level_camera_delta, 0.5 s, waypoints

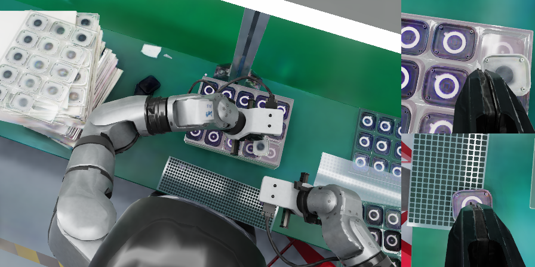R 155 676 10, -41 91 9, 25 2 97, 0. L 130 650 138, 63 77 -10, -13 -2 -99, 1. Camera 720, 0 98 22, 100 0 0

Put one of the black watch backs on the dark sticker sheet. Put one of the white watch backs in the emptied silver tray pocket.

R499500499502498500500 L513494495503514505499
